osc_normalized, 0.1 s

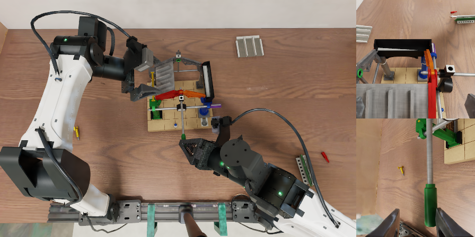R 184 5 222, 48 71 -51, 5 -60 -80, 32. L 367 88 268, 8 -87 -49, -100 -9 -1, 92. Camera 62 32 784, 33 -1 -94, 0 -100 0

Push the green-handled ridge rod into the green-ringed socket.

[0.000, 0.000, 0.002, 0.000, 0.000, 0.000, 0.31, 0.000, 0.000, 0.000, 0.000, 0.000, 0.000, -1.00]
